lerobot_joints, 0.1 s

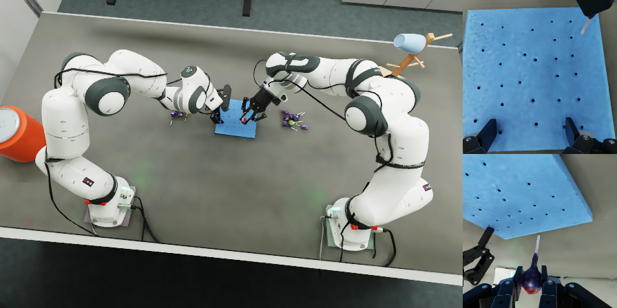R joints 25 36 10 -104 53 113 35, 369 -31 103, -59 56 -58, -61 -78 -14, 26. L joints -25 32 -19 -123 -26 166 77, 432 74 18, -1 -37 -93, -100 5 -1, 85. Camera -200 -5 1206, 34 2 -94, 9 -100 2
{"right_j1.pos": 24.6, "right_j2.pos": 36.2, "right_j3.pos": 10.1, "right_j4.pos": -104.1, "right_j5.pos": 52.7, "right_j6.pos": 113.5, "right_j7.pos": 35.2, "right_grip.pos": 29, "left_j1.pos": -25.0, "left_j2.pos": 32.0, "left_j3.pos": -19.5, "left_j4.pos": -122.7, "left_j5.pos": -25.8, "left_j6.pos": 165.6, "left_j7.pos": 76.6, "left_grip.pos": 95}

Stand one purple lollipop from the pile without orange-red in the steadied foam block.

{"right_j1.pos": 25.6, "right_j2.pos": 38.6, "right_j3.pos": 9.7, "right_j4.pos": -102.1, "right_j5.pos": 53.9, "right_j6.pos": 114.8, "right_j7.pos": 34.9, "right_grip.pos": 0, "left_j1.pos": -25.0, "left_j2.pos": 32.0, "left_j3.pos": -19.5, "left_j4.pos": -122.7, "left_j5.pos": -25.8, "left_j6.pos": 165.6, "left_j7.pos": 76.6, "left_grip.pos": 95}
